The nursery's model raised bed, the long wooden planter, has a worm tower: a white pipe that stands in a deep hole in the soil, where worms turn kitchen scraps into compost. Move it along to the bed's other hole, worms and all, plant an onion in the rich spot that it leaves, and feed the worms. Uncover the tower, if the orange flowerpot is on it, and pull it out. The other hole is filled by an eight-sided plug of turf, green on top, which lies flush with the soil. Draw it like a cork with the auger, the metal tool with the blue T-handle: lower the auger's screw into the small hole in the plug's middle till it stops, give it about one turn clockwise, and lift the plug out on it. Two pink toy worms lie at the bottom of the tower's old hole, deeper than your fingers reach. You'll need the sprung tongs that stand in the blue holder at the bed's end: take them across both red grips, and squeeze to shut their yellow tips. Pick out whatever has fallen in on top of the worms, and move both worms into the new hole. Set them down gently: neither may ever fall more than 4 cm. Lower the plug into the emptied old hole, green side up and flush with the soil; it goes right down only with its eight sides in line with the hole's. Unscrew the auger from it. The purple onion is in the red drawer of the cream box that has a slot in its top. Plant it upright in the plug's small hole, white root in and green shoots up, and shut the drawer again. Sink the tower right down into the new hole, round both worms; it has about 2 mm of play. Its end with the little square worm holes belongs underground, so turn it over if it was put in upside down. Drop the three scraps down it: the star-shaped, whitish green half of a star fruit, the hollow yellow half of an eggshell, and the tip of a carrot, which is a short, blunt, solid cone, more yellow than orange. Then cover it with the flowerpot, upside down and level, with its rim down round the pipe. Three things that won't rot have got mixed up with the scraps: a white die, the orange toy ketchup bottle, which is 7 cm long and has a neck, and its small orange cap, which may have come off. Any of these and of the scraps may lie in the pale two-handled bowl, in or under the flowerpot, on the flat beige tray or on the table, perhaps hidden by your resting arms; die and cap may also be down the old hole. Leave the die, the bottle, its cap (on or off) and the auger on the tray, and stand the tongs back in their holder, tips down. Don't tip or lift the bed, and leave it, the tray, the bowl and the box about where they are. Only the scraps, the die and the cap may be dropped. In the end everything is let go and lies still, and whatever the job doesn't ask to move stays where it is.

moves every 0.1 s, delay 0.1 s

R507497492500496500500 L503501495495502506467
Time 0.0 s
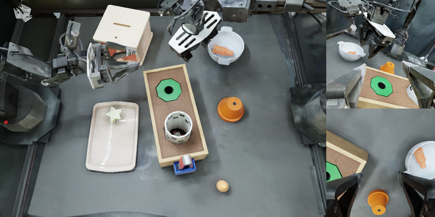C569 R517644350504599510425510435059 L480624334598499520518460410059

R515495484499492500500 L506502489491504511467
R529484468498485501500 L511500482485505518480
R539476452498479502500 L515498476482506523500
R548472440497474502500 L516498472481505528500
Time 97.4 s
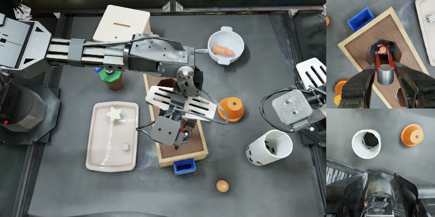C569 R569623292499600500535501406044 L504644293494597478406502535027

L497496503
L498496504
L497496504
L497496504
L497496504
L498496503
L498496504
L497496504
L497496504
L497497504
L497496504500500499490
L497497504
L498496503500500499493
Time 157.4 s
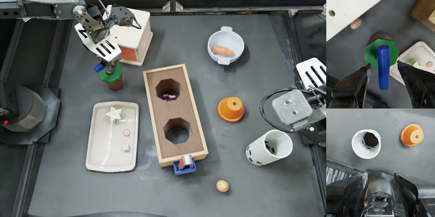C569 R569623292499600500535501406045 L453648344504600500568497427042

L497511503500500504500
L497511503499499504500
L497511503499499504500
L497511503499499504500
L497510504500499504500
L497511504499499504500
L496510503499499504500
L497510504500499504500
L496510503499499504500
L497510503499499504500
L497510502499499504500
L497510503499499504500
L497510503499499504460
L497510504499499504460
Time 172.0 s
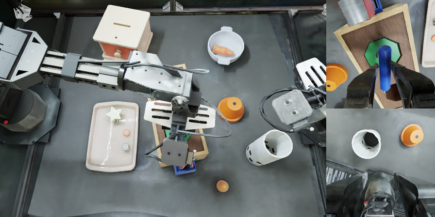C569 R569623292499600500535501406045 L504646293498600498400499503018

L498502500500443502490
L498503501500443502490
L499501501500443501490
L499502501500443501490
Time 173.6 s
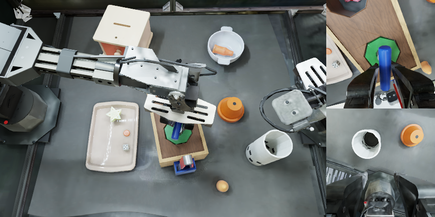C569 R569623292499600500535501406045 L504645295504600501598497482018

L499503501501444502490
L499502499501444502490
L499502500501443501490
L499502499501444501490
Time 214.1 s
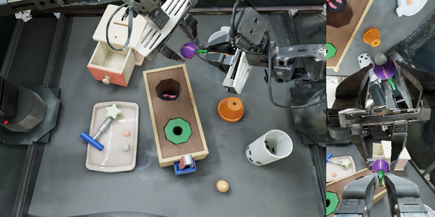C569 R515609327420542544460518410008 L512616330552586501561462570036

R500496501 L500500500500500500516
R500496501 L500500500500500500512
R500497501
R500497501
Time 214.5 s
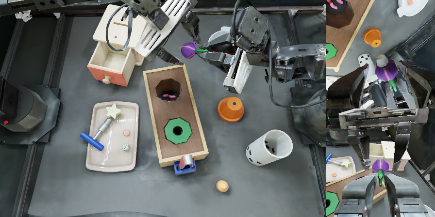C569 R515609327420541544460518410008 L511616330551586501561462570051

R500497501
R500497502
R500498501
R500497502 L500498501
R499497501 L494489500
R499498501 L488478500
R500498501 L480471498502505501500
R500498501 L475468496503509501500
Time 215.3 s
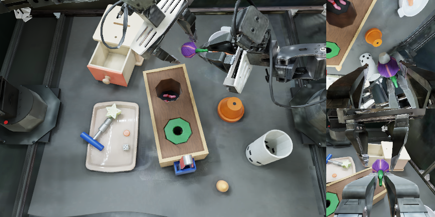C569 R515609326420541543460518410008 L508613329550586501562463569051

L464480489509521504500
L457493484514532506500
R498504495496503498493 L452508478516539508500
R496507490491505496493 L450513475517542509500
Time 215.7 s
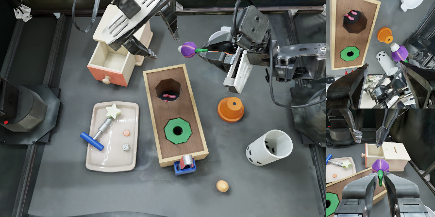C569 R515608327420541544460517410008 L495607326546589499581459542051

R491519477483511490493 L450514475516543510500
R487528465476516485493 L450515476515543510500
R486532459473520481493 L451516477514544510500
R487534458471522478493 L452516477513544509500
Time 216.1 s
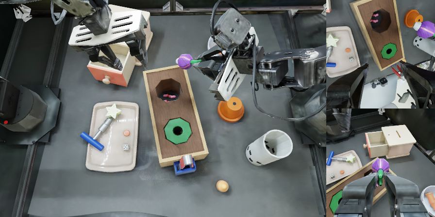C569 R512614320433560545446503416008 L477611317534594496593465485051

R488532459471523476493 L453516477512545509500
R489532458471522474493 L454517478511545509500
R489530459471520473493 L456516479510544509500
R490529461470519472493 L458515480509543509500
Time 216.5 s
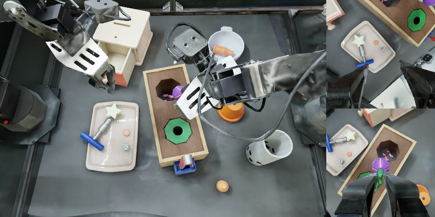C569 R507625306466588532424494435008 L460615309523597495570480432051

R491526468473515476493 L468512485506533507500
R492525472476511480493 L477511490504524505500
R496521482485506488493 L489508496502512504500
R498519491492503495493 L496506498501505503500
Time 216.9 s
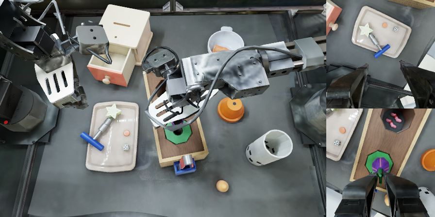C569 R503635296495600505413499451008 L449618304516599495540489409051

R499511495497501499493 L500505499
R500505498 L501505500
R502502499 L501505500
R503503500 L501505500
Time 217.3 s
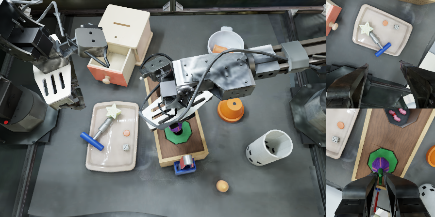C569 R502638295497600501412498452008 L449618304515599495538490408051

R502502500 L501505500
R503502499 L501505499
R503502499 L501505500
R503502500 L501505500
R503502500 L502505500
R503502499 L502504500
L502504500
L501505500
L502504500
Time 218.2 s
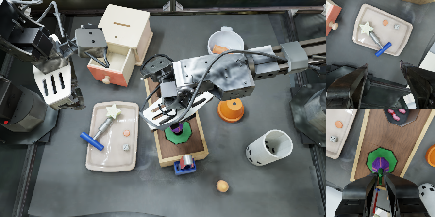C569 R503639295498600501412499453008 L448618304515599495538490408051

L502504500
L502505500
L502504500
R500498500 L502505499
L502504500
R503499498 L502504500
R506500496 L502504500
R504498496 L502505500
R502496497 L502504500
R501503497 L502504499
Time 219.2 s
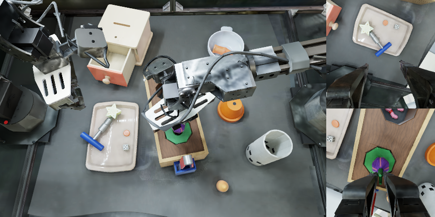C569 R504640295499600501411499454008 L448618304515599495538490408051

R501509497 L502505500
R500511498 L502504500
R500511497 L502504500
R500507498 L502504500
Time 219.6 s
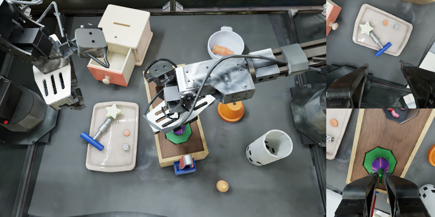C569 R504643294498600500412498453008 L448618304515599495538490408051

R500503500 L502504499
L502504500
L502504500
L502504500
L502505500
R501502501 L502504500
R501502500 L502504500
L502505500
L502504500
L502504500
L502504500
R501502501 L502504500
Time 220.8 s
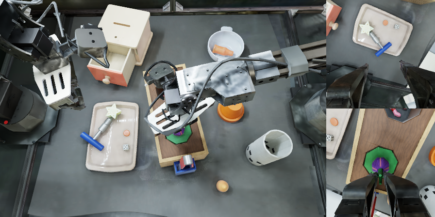C569 R504644294497600501412498453008 L448618304515599495538490408051

L502504500
L502504500
L502504499
L502505500
R500501501500500500519 L494500504503497502500
R500501501500500500519 L485496507505493502500
R501501500500500499514 L473496516509485501500
R498499500 L465499523512479501500
L475517529514476498500
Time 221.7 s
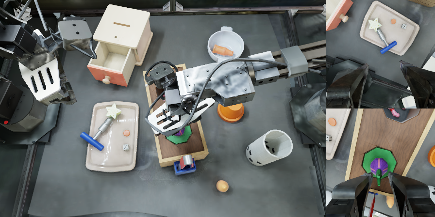C569 R505645294498600501412499453026 L442616308515599504549495413051

R498499499 L486535531515474496500
R498489498 L503556532516474493500
R498478499 L513568532516475492500
R501468498 L518574533516476492500
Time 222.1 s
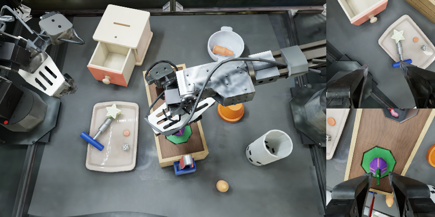C569 R505644294499600502412500453026 L437628318519595525576502435051

R505463496 L518577534516476492500
R521468490499497502500 L516573532515478493500
R536475484499494503500 L514569531515480494500
R556486475498491502500 L512552533511486497500
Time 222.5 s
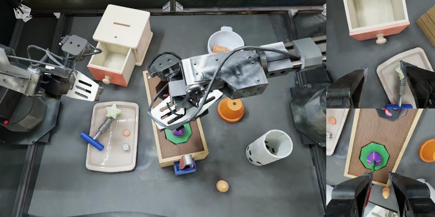C569 R509635294500600502412501452026 L444652329521586546593498462051

R568492471499489502500 L509537535508492500500
R573495469499488502500 L507522540504496502500
R575497470499488501500 L506514541502498502500
R572498473498489500500 L507509545501499503500
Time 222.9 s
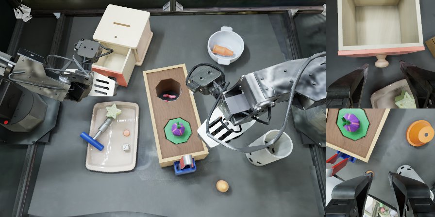C569 R532633284499600501419500441026 L449663340519582554596496472051

R568498474498490500500 L509506546
R551500480499492500500 L511504548
R536500485499494500500 L511503548
R519501492 L509504541
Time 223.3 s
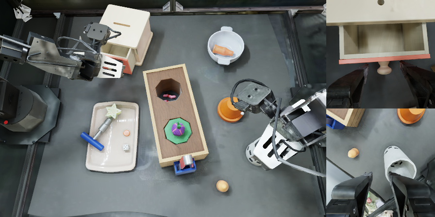C569 R553632277499600500426499433026 L453664355518582554596497471051

R509501495 L508504533
R504502497 L507503524
R502501496 L505503520
R502501496 L502504513
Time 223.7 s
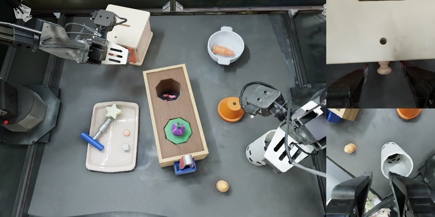C569 R556633276499600500427499432026 L456663365518582555596498472051

R502501496 L501504508
R501501496 L500504505
R501501496 L500504505
R502501496 L500503505
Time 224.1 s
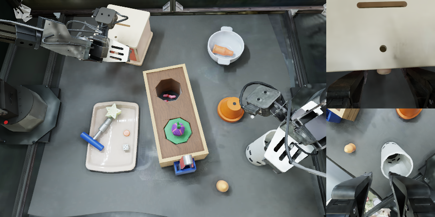C569 R556633276499600500427499432026 L456664366518582555596498472051

R502501496 L499503504
R501501496 L499502504
R502501496 L499502504
R501501496 L498503504
R501501496 L499502504
R501501496 L499502504
R501501496 L499502504
R501501496 L499502504
R501501496 L499502504
R501501496 L498502504
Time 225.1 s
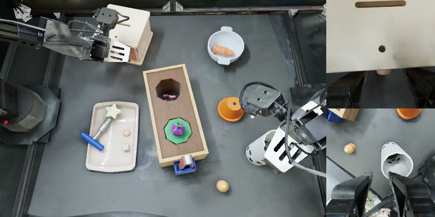C569 R556633276499600500427499432026 L457664366518582555596498471051

R502501497 L498502504
R502501496 L499502503
R501501496 L499501503
R501501496
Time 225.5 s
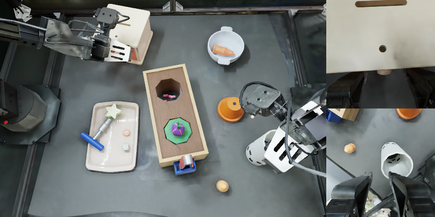C569 R556633276498600500427499432026 L456664367517582555596499472051

R501501496
R501501496
R501501496
R502501496
R501501496
R502501497
R501501496
R503508496 L498495495
R505514497 L498490491
R505521497 L495482482
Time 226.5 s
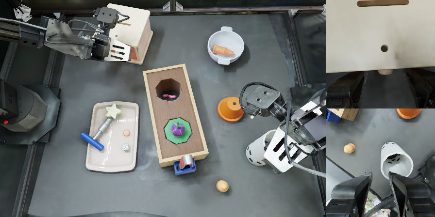C569 R557634276499600500427499432026 L456664367516582555596499473051

R503525497 L496475473
R501524497 L497478473
R501523497 L497484477
R501515498 L498493485
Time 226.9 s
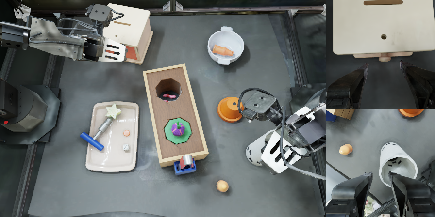C569 R557641276498600499427498432026 L454656362516582556596499474051

R501508498 L500497491
R501504497 L501500493
R501504498 L501500493
R501504498 L501500493
R501504498 L501500494
R501504498 L501500494
R500503498 L501500493
R500503497 L501500493
R500504498 L501501493
R500503497 L501500494
R501504498 L501501493
R501504498 L501500493
R501504498 L501500493
R501503497 L501500494
R501504498 L501501493
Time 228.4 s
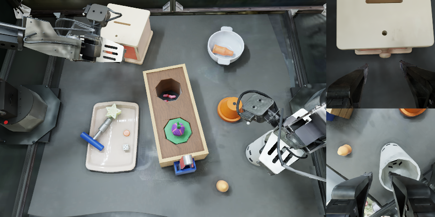C569 R557643276498600499427498432026 L453655361516582556597499474051

R501503498 L500501493
R500503498 L501501493
R501503498 L501501494
R500502498 L501501493
R501502498 L501500493
R501502498 L501501494
R501502498 L501501493
R501502498 L501501493
R501502497500500499474 L503497487500506499507
R501502498500500499474 L505493480501510498507
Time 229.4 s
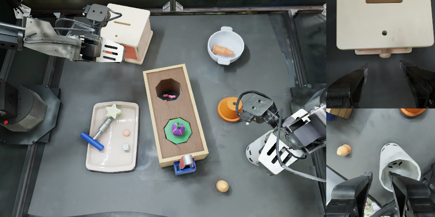C569 R557643276498600500427499432020 L453655360516582556596499474053

R501501498500500499488 L510485465503519497500
R501501498 L514480453505526496500
R500501498 L518472441506533495500
R501502498 L519468434507537494500
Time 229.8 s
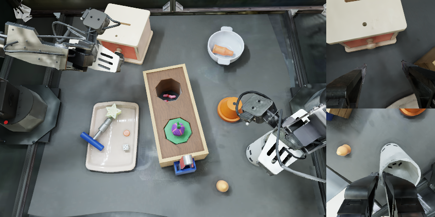C569 R557643276498600500427499432005 L457648349532578554588496454058

R501501498 L519467431507539494500
R501501498 L519467431507539494500
R500491498 L516472438507535495500
R500479499 L515474444505531495500
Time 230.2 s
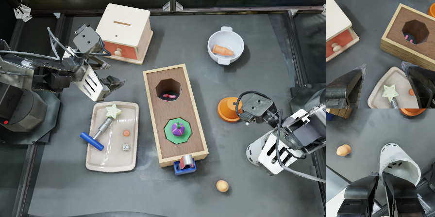C569 R558643276499600500427499432005 L464636327558570540559497419058

R490464504500495501497 L512480458504523495500
R480453510499491503497 L510485468502516496500
R462452524499485504497 L506492480501509498500
R449454536499480505497 L504494488500505499500
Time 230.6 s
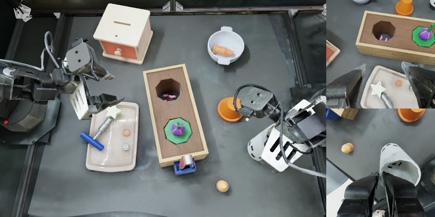C569 R554633278500600500434500425005 L467630315570566528538499408058

R441461542500476505497 L502498491499503499500
R438465544501475505497 L502498491499503499500
R437472544502472505497 L501499492
R435477545502470506497 L501498493
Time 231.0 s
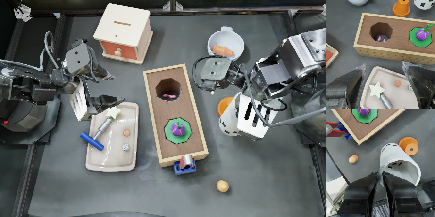C569 R535620293495600500462498407005 L468629314570566527537499407058

R435484546503467506497 L501499492
R435489546503466506497 L501500493
R444493539503471505497 L501500493
R452493533503476505497 L501500493
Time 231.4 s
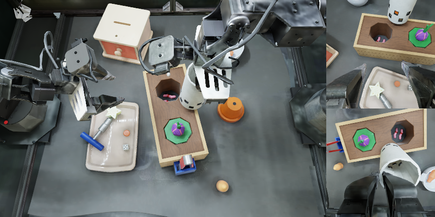C569 R514617309491600501504501400005 L468629314571565527536499407058

R469498520502485504497 L501500492
R481502511500492504497 L500500492
R490500504499497503497 L501500492
R494495502499499503497 L501500493
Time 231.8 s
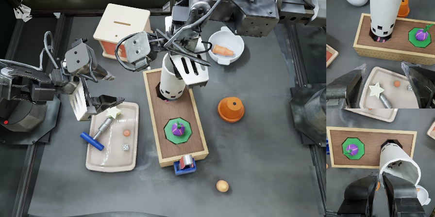C569 R504619316490599501523504403005 L468629314571565527536499407058

R496494501 L500500493
R497493500500499503497 L500500493
R497492500499500503497 L500500493
R497492500499500503497 L501500493
